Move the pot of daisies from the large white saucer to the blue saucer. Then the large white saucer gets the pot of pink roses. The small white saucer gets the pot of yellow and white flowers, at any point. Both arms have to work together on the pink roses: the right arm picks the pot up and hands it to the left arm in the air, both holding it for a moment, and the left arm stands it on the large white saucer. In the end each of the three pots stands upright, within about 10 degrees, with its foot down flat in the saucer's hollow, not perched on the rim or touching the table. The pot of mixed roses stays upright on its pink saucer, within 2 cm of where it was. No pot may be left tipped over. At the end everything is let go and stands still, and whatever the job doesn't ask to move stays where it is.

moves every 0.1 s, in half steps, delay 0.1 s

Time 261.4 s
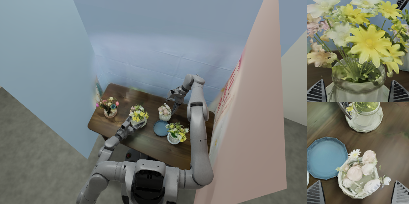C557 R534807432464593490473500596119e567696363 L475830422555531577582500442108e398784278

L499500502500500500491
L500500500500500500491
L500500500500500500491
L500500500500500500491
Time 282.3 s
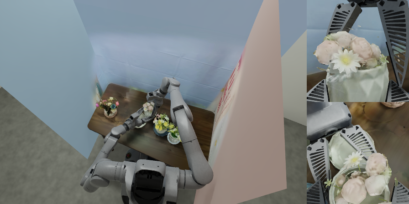C557 R496815433464593490473500596119e548703365 L498822433571526565568500426102e398788301

hold
hold
R501490498
R501478498
R499466502
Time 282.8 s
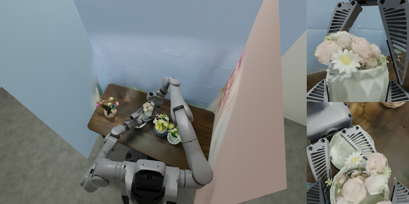C557 R497814432464593489473500596119e548702365 L498822433571526565568500426102e398788301

R498464503
R498464503
R496464503
R496464503
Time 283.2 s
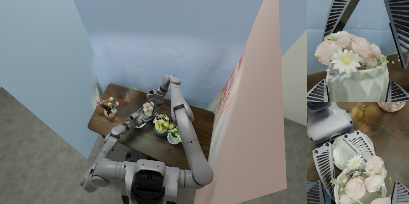C557 R497808432464593489473500596119e547699364 L498822433571526565568500426102e398788301

R498464503
R498474503
R497474505 L490500494
R496468503 L479502488
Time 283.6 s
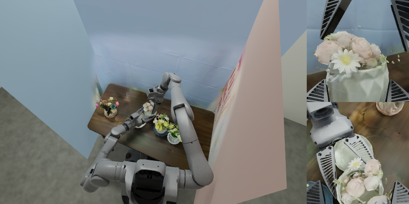C557 R497804432464593490473500596119e547696363 L498822433571526565568500426102e398788301

R495464504 L477500485
R498464503 L477500485
R498464503 L475500484
R498464503 L475500484
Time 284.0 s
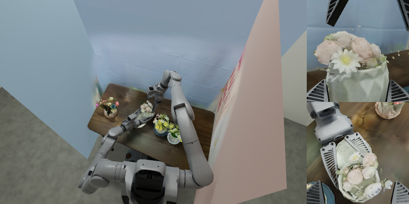C557 R497798432464593489473501596119e547693362 L492823430571526565568500427102e396786297

R495464504 L477500485
R495462504 L477500485
R497472505 L484500488
R497484505 L485500487
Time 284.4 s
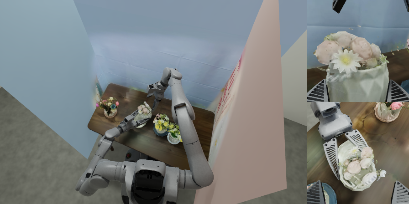C557 R497792432464593489473501596119e547691362 L488823428571526565568500427102e394784294

R496492503 L478498485
R496494503 L477500485
R496494503 L477500485
R497496501 L475502484
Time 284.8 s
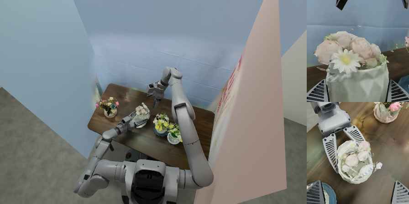C557 R497791433464593490473500596119e547690361 L483823426571526565568500426102e392782291

L475504484
L476502486
L479502488
L484502488
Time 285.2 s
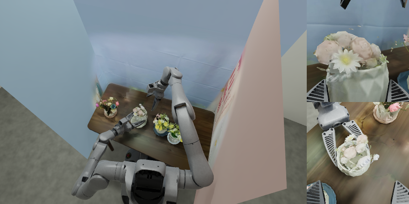C557 R497791433464593490473500596119e547690361 L479823423571526565568500426102e391781288

L487508490
L490512494
L491512495
L493512496
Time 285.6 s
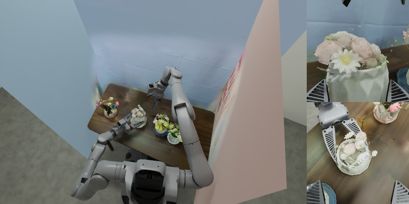C557 R497791433464593490473500596119e547690361 L476825422571526565568500426102e390780287

L493512496
L496510495
L497508494
L498508495
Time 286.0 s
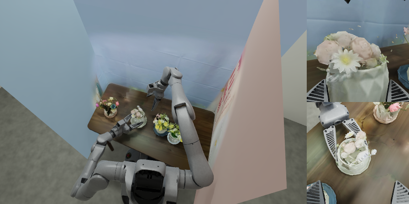C557 R497791433464593490473500596119e547690361 L474827421571526565568500426102e390780286

L497508496
L497508496
L497508496
L499506497
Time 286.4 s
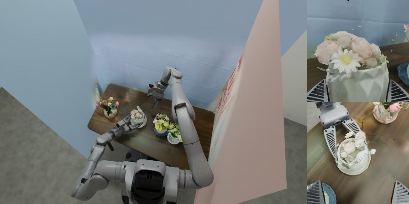C557 R497791433464593490473500596119e547690361 L473829421571526565568500426102e390780286

L501504498
L501504498
L501504498
L503504499
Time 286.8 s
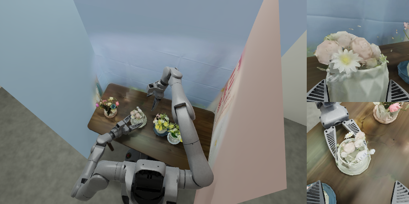C557 R497791433464593490473500596119e547690361 L473830420571526565568500427102e390780286

L503502499
L502502501
L502502501
L502502501
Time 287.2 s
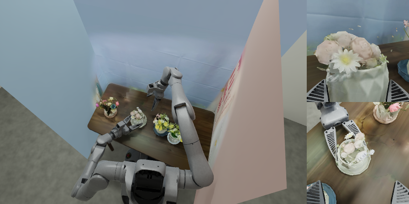C557 R497791433464593490473500596119e547690361 L473831420571527565568499427102e391780286

L502502501
L502504501
L502506501
L501504498
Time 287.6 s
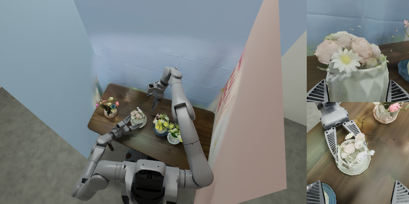C557 R497791433464593490473500596119e547690361 L473831420571526565568500426102e391781286

L501504498
L501504498
L501504498
L501504498
L501504498
L501504498
L501504498
L501504498
L501504498
L501504498
L501504498
L501504498
L501504498500500500519
L501504498500500500519
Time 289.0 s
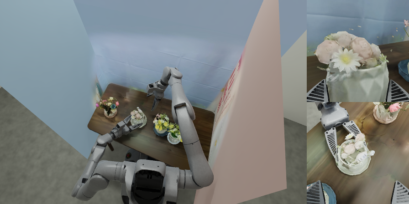C557 R497791433464593490473500596119e547690361 L473832420571526565568500426105e391781286

L500500500500500500512
hold
hold
hold
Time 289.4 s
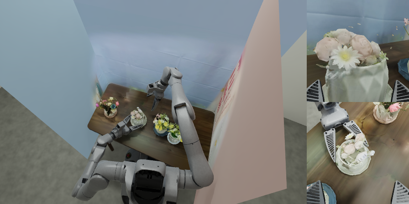C557 R497791433464593490473500596119e547690361 L473832420571526565568500426119e391780286

hold
L477494480
L456490459
L456494452
L457492450
L456484452
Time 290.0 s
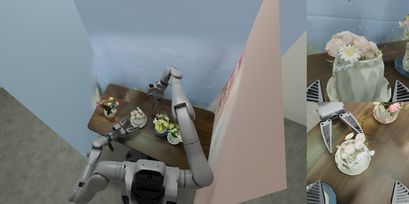C557 R497791433464593490473500596119e547690361 L467830415571526566568500427119e389777281

L461484455
L477492471
L481492476
L480484479
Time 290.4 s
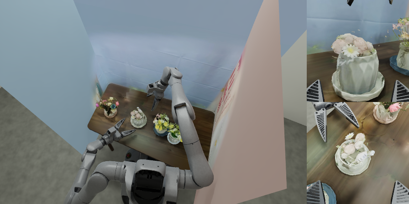C557 R497791433464593490473500596119e547690361 L458827407571526565568500426119e387771273

L481486480
L485490482
L487492486
L491492488
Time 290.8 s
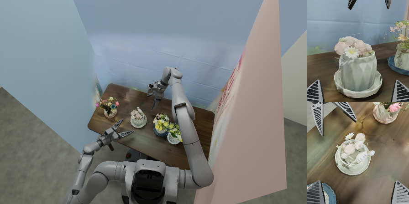C557 R497791433464593490473500596119e547690361 L455824404571526565568500426119e386768269

L493492492
L493492492
L492492493
L492494493
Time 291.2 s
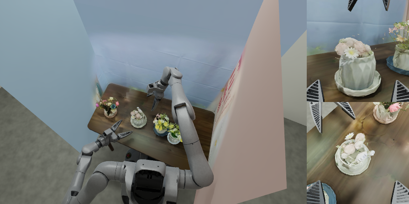C557 R497791433464593490473500596119e547690361 L453823402571526565568500426119e385767268

L494494494
L496496495
L499496497
hold
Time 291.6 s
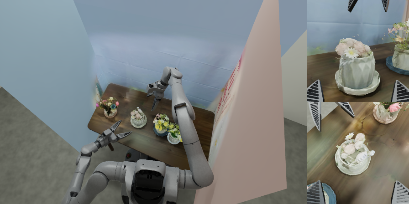C557 R497791433464593490473500596119e547690361 L452822401571526565568500426119e385766267

hold
hold
hold
hold
hold
